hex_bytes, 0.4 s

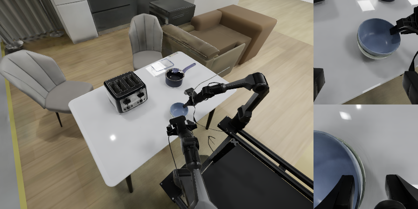R 224 816 618, -38 90 21, 79 20 58, 33. L 128 695 390, -4 61 79, 97 -18 18, 87. Camera 893, 0 79 61, 100 0 0

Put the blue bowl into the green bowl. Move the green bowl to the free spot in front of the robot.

79888F5A68B68F572B2BA800800800800800800000
